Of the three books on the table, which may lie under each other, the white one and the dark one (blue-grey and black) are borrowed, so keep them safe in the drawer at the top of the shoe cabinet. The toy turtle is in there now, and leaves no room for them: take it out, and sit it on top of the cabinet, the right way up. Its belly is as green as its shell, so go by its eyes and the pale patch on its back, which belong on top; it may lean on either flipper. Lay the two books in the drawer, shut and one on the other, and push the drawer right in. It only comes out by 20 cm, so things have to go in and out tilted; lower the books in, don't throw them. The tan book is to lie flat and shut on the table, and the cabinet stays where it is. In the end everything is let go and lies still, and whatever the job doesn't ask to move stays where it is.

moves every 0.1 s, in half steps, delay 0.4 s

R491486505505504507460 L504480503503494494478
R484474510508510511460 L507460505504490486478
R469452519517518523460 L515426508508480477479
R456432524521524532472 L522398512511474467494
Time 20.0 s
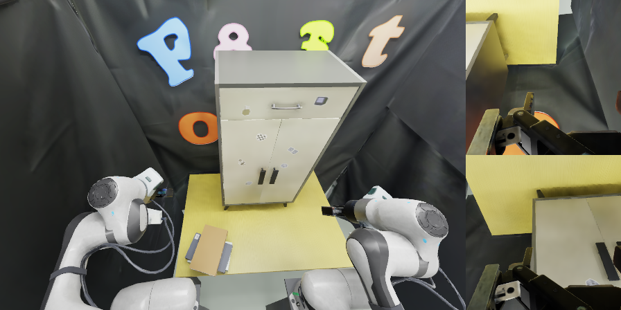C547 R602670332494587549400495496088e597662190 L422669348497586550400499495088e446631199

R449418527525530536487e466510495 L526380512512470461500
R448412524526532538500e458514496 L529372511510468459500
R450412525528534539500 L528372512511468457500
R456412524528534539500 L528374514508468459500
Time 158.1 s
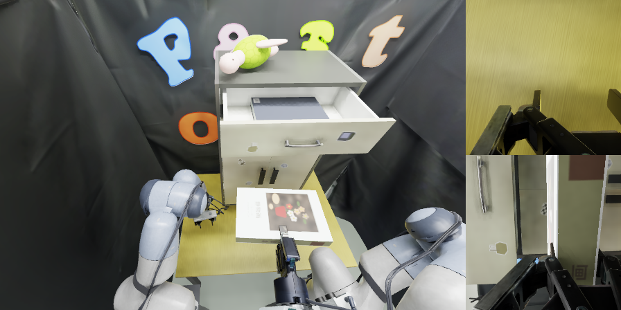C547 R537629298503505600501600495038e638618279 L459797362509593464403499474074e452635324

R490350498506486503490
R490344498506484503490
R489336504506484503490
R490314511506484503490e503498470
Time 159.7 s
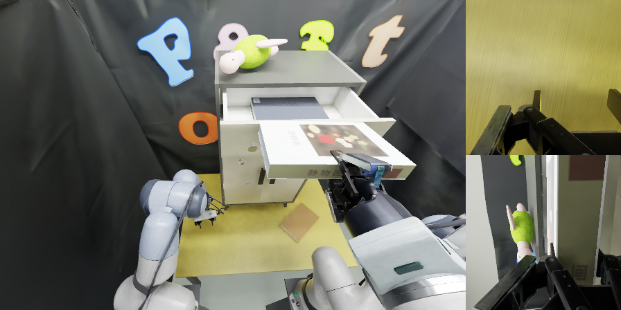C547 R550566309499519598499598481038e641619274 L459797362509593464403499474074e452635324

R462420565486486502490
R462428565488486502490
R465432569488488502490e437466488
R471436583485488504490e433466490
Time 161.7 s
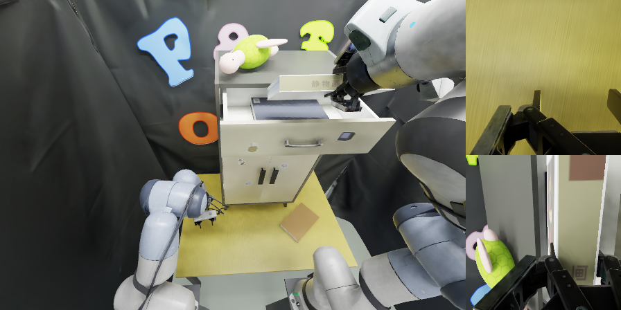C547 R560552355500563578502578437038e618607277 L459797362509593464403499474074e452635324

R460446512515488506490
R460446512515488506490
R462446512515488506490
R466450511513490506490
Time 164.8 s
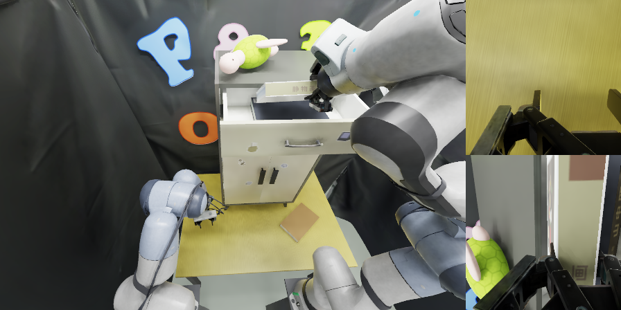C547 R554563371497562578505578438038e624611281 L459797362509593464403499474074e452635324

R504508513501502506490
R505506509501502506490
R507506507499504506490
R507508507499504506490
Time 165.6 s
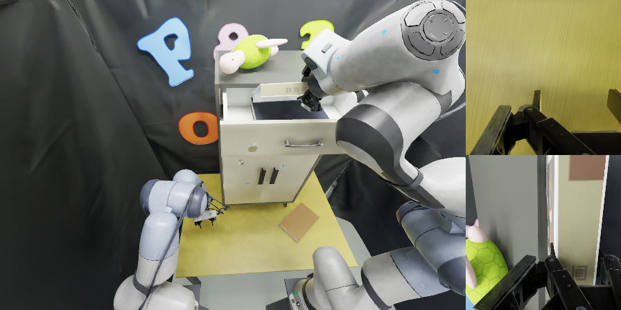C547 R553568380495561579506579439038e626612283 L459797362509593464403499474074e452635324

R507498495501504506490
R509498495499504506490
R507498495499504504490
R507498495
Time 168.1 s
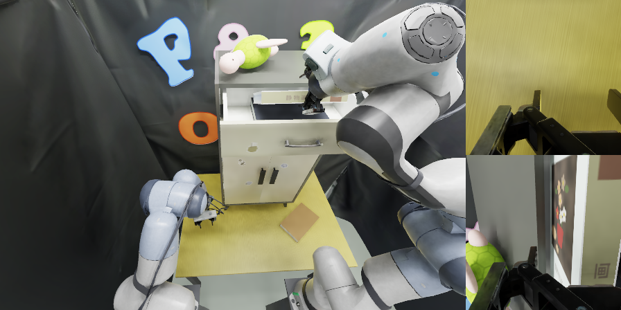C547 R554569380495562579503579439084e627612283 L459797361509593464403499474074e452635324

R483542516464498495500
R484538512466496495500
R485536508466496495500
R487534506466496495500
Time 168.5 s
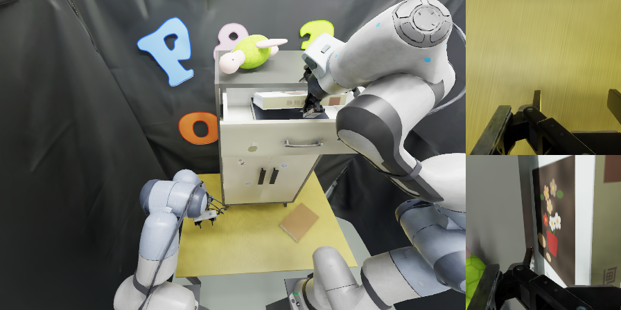C547 R555575382495570571502571430088e625612285 L459797361509593464403499474074e452635324

R488530496466496495500
R488524488466496495500
R488516476466498495500
R489512468468498495500
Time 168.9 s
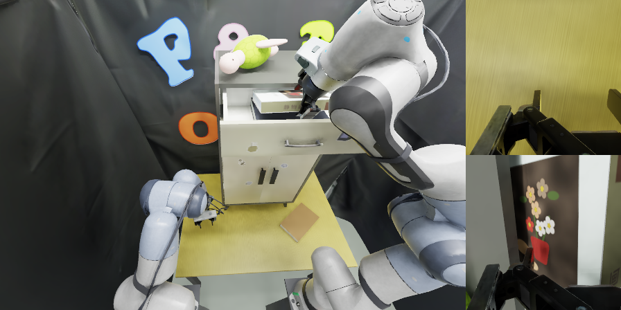C547 R555582385495581559503559419088e619610288 L459797361509593464403499474074e452635324

R494486471478496501500
R499474469483494507500
R504458472492492513500
R509442481501492518500
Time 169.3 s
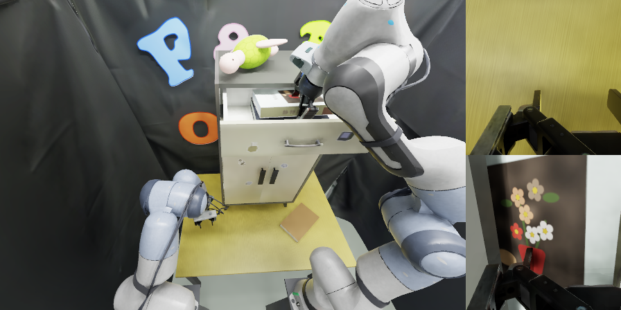C547 R555587385496589545504545411088e612608291 L459797361509593464403499474074e452635324

R511424481513490522500
R512416476519490523500
R505408452529490521500
R508406436538492516500
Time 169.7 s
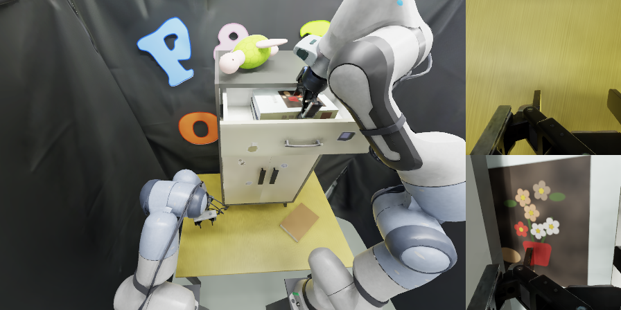C547 R556583383493591541502541409087e606607292 L459797361509593464403499474074e452635324

R504426422540498504500e589508433
R497452417539502496500e590512431
R491478426532504491500
R488496435528506486500
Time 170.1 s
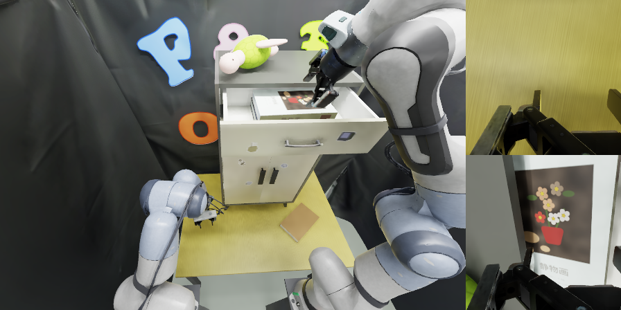C547 R558569379482584551499552414088e608607289 L459797361509593464403499474074e452635324

R488506444524508486500
R493510452520508487500
R496512459518506489500
R500514474514504490500
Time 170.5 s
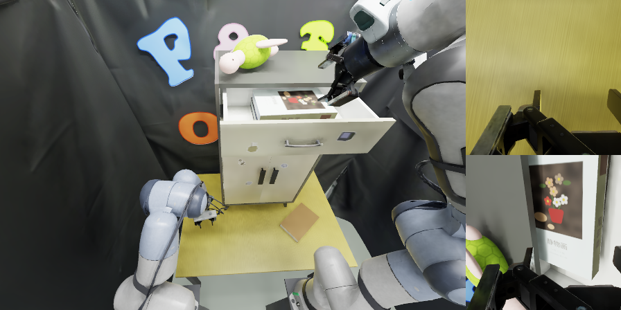C547 R558556364483571568499569427088e617607279 L459797361509593464403499474074e452635324

R503514480511504492500
R506516487509504493500
R506514489509506493500
R506514489509506493500
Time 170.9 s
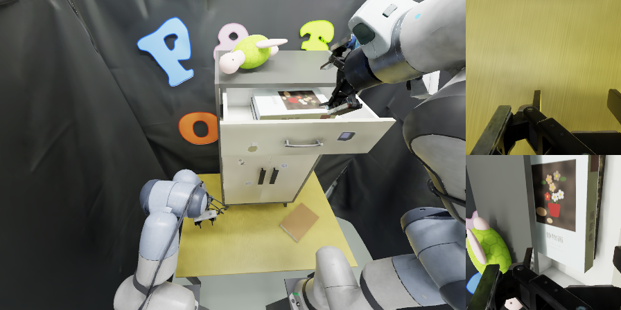C547 R556554357488566574501575434088e620608274 L459797361509593464403499474074e452635324

R504514488507506493500
R504514488507506493500
R505514491507506495500
R509516497505504497500
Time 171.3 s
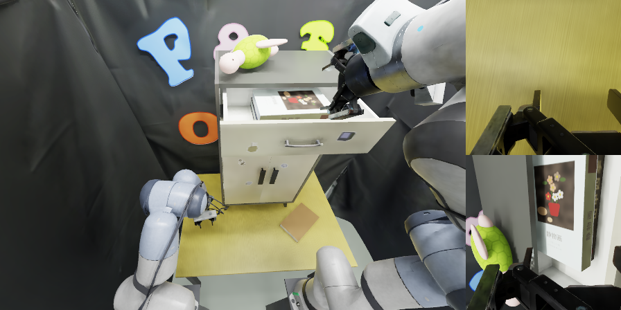C547 R556554354491563577502578437088e622608272 L459797361509593464403499474074e452635324

R510518502
R511518506
R511518508
R509518507
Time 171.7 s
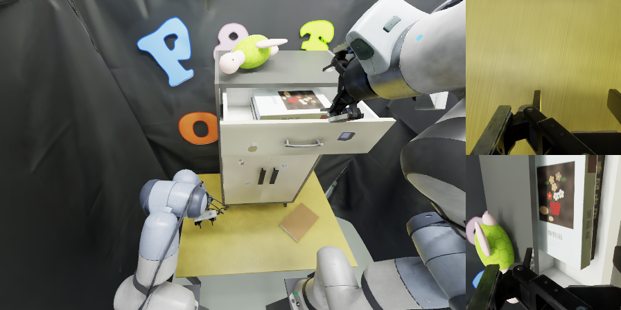C547 R555553351493560580503580440088e622609271 L459797361509593464403499474074e452635324

R507516505
R503512505
R501506504
hold
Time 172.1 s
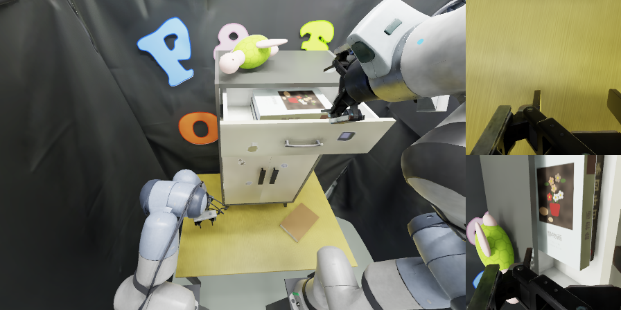C547 R555553351493559580503580441088e623609271 L459797361509593464403499474074e452635324

hold
R498496502
R498496502
R498498502
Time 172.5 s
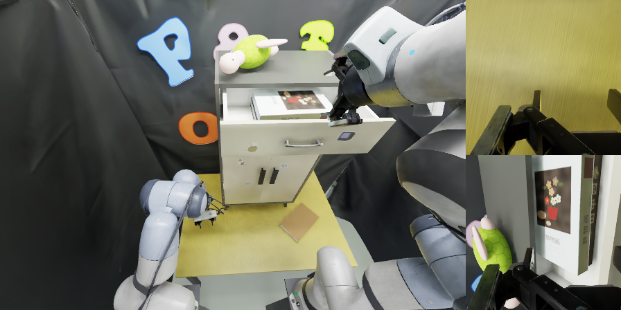C547 R556555351495559580503581441088e625610271 L459797361509593464403499474074e452635324

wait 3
R498496500
R498496500
R497522493508500499500
R496546487516500500500
R495576477522500501500
R501600468528498500500
R508614463532498501500
R515594468524496502500
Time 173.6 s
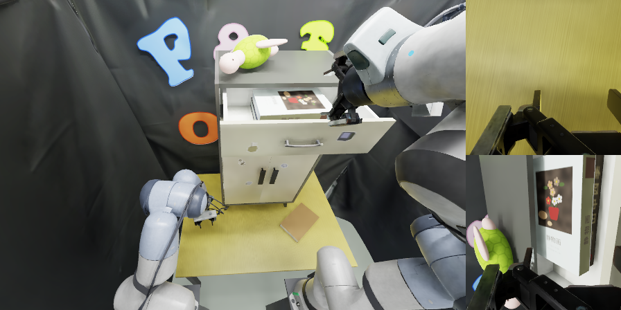C547 R555556352495557582502582443088e628611270 L459797361509593464403499474074e452635324

R515596470526496502500e602580469
R516594472526498502500e592582466
R514588474528500500500
R516592472528502500500
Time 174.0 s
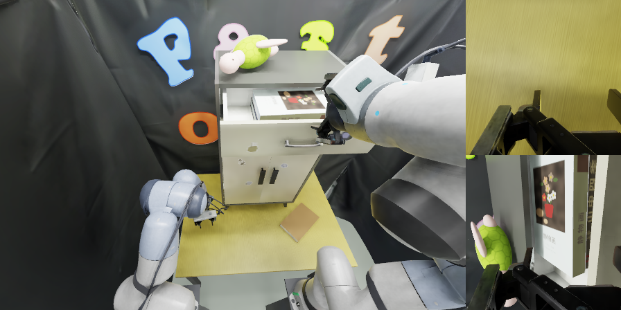C547 R553566349495548588502588452088e638617269 L459797361509593464403499474074e452635324

R516594472528504500500
R519588483528504500500
R520580491528504500500
R520556513522502501500
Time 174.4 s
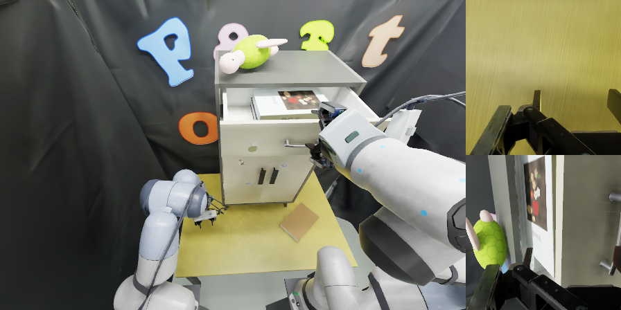C547 R553578346493537592502593463088e650627268 L459797361509593464403499474074e452635324

R522534530516502502500
R522514544510502502500e514524474
R520504552506504501500e506510477
R519498560506504501500
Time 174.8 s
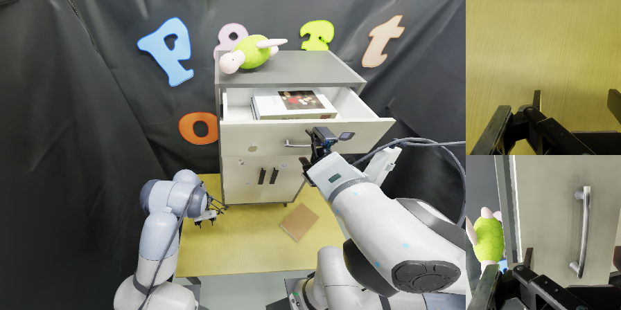C547 R552589343493525597502597475088e657635266 L459797361509593464403499474074e452635324

R516496565506506501500
R512498579508506501500
R512498595508506501500
R512498591506506501500
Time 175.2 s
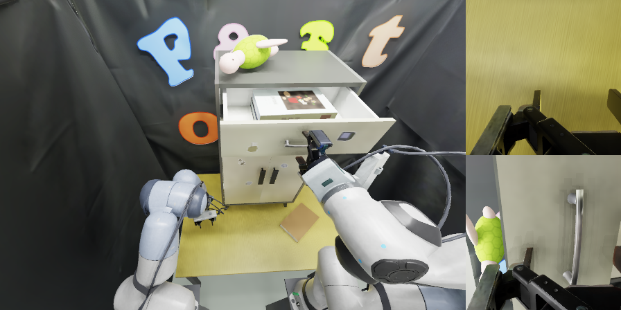C547 R552593349491519598501598481088e660639266 L459797361509593464403499474074e452635324

R511498597506508501500
R511496601506508499500e475466492
R508494592506510499500e473462490
R509492601504510499500
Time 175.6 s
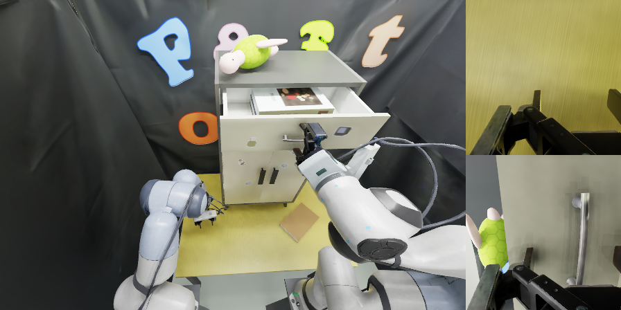C547 R552592358490515598501599485088e660639267 L459797361509593464403499474074e452635324

R508490606506510501500
R509488599504510501500
R508488604504510501500
R508486604506510501500
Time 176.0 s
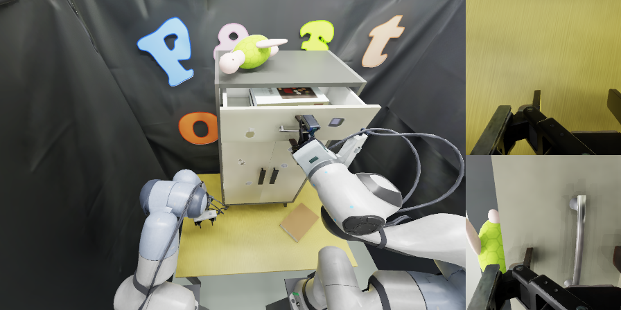C547 R551593370489510599501599490088e660638269 L459797361509593464403499474074e452635324

R510486595506510501500
R509486588504510501500e460454510
R510486578502510500500e462456510
R509484562502508500500
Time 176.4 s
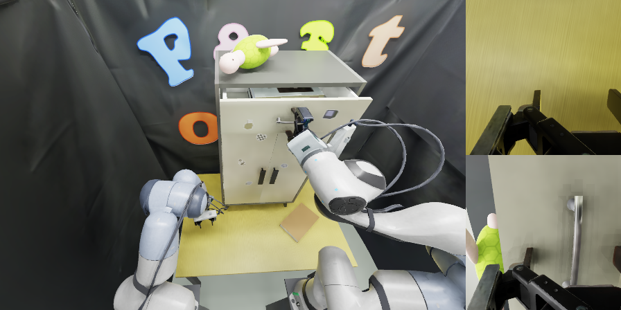C547 R551593381489507599500600493088e657635271 L459797361509593464403499474074e452635324

R510482556500508500500
R510482552500508500500
R510482550500508500500
R510482542502508500500
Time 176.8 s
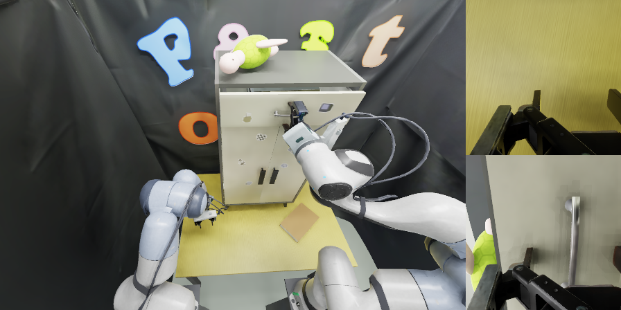C547 R550593391490505599500600495088e654632273 L459797361509593464403499474074e452635324

R510482540502508502500
R510484540502508502500
R510484540502506502500
R510484542500506500500
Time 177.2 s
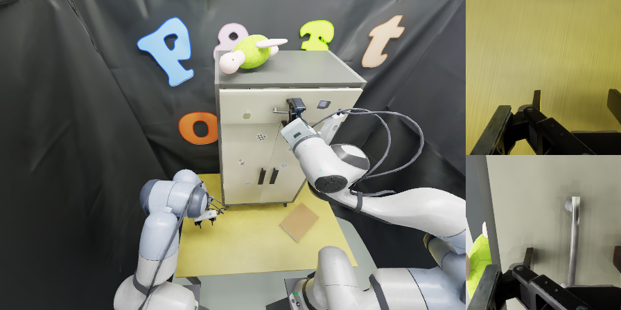C547 R550593396491505599500600495088e652630275 L459797361509593464403499474074e452635324

R510484540500506500500
R511484534500508500500
R512484530500508500500
R512484526500508500500
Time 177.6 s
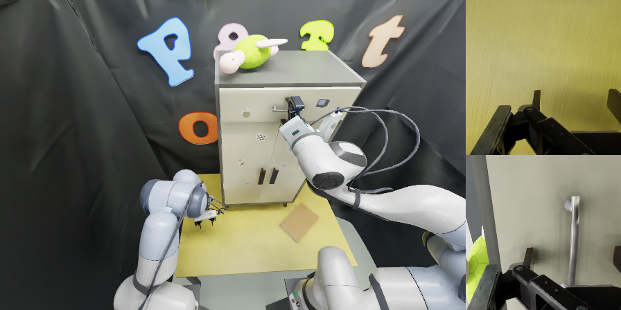C547 R550593398491504599500600496088e652629276 L459797361509593464403499474074e452635324

R513484522502508500500
R513484522502506500500
R513484522502506500500
R513484520502506500500
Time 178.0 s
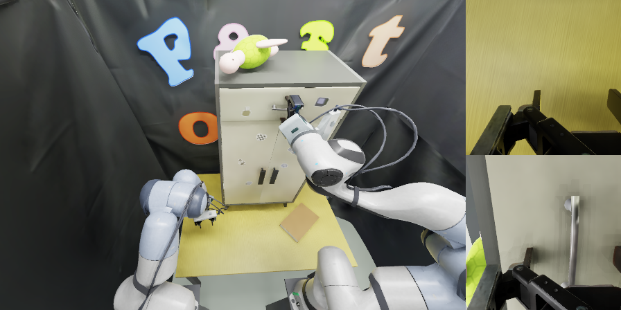C547 R550593400491505599500600495088e651628277 L459797361509593464403499474074e452635324

R512486516
R507490509
R509492509
R509492509
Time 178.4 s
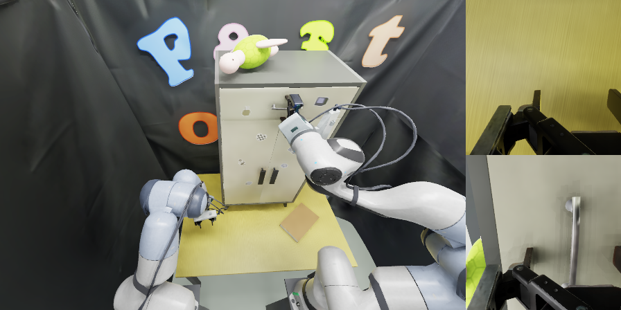C547 R550592401492505600500600495088e650628277 L459797361509593464403499474074e452635324

R509492509
R509492509
R509492509
R509492509
R509492509
R509492509
R509492509
R510492489
R511490471
R513490441
R513492413
R518500412
R525514407494504501500
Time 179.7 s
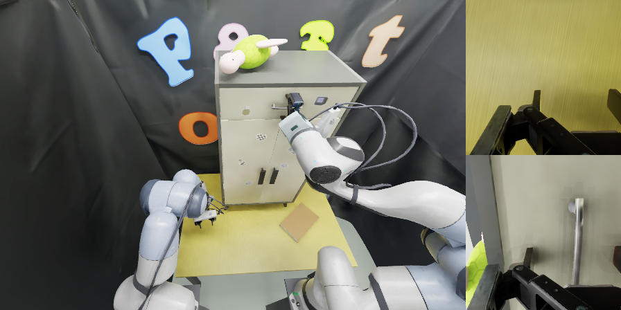C547 R550591402492504600500600496088e650627277 L459797361509593464403499474074e452635324

R530522412494502501500
R531526418492502501500
R532528424494500501500
R530528434492500499500
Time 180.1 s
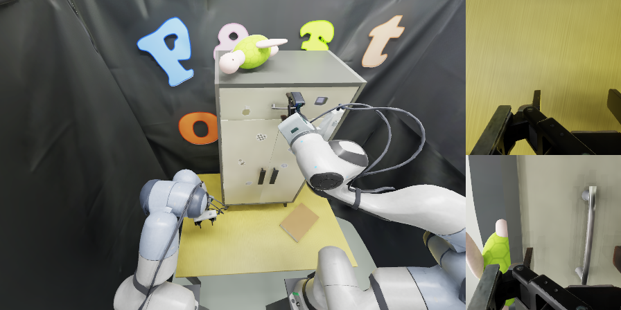C547 R548587395493501600500600499088e650627274 L459797361509593464403499474074e452635324

R529528442492500499500e531534458
R528528448492500499500e526532460
R528526450492500497500
R528526452494500497500
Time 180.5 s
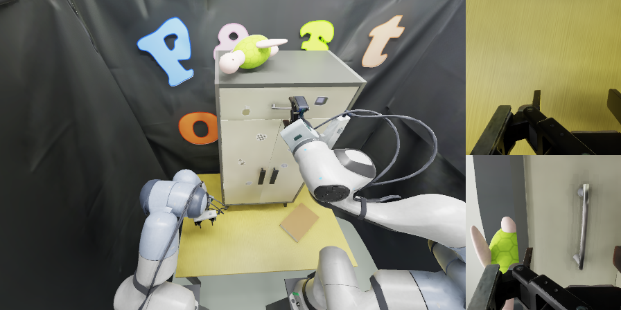C547 R549586387494501600499600499088e651628270 L459797361509593464403499474074e452635324

R526526451494500497500
R528526452492500497500
R527528458492502497500
R528526464493502495500
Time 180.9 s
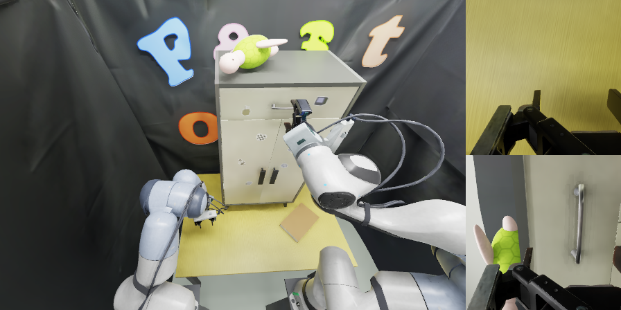C547 R549586383493501600498600498088e653630268 L459797361509593464403499474074e452635324

R527528468493502495500
R527528472493502495500
R527526472493500495500
R527526472493500495500
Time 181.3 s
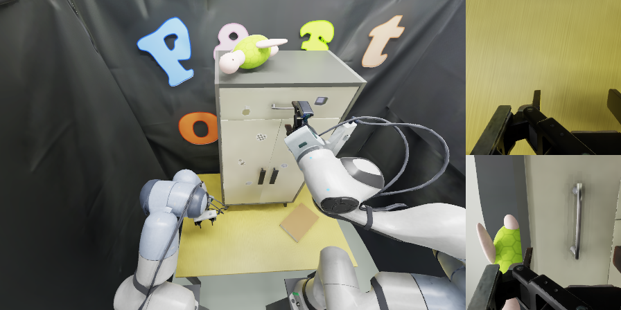C547 R549586380493501600498600499088e653630267 L459797361509593464403499474074e452635324

R524522473
R519514481
R512508490
R502504498
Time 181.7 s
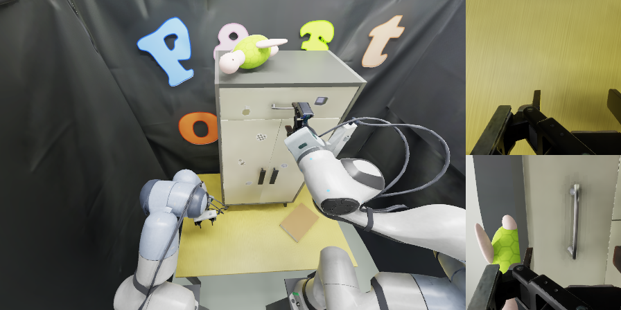C547 R550588379494503600499600497088e654631265 L459797361509593464403499474074e452635324

R497500504
R493498505
R493496505
R493496505
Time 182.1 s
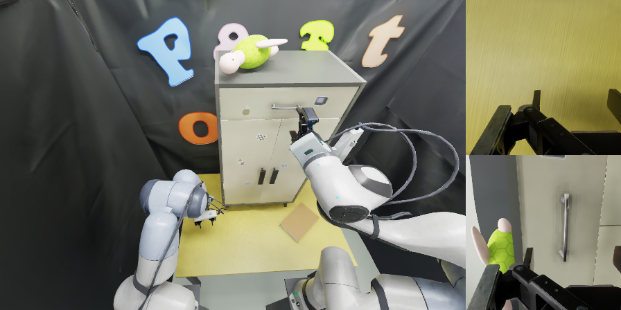C547 R553590376494504600500600496088e656634263 L459797361509593464403499474074e452635324

R493496505
R493496505
R493496505
R493496505
R493496505
R493496505
R495496505
R497498506
R499500504
R500500502
hold
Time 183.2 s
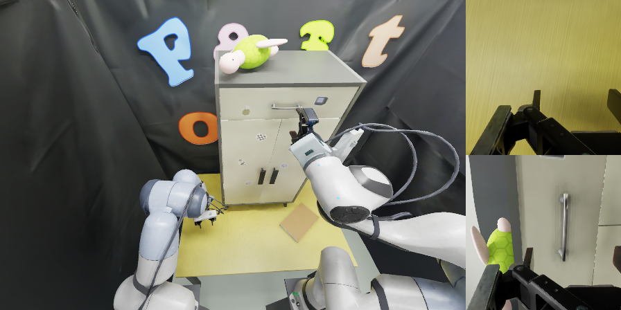C547 R553590376493504600500600496088e656634263 L459797361509593464403499474074e452635324

hold
hold
hold
hold
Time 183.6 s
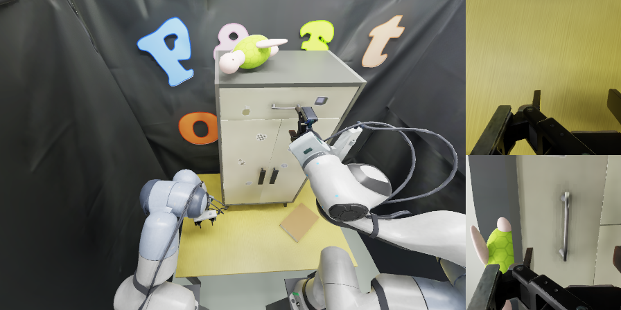C547 R553590376494505600500600495088e656633264 L459797361509593464403499474074e452635324

done
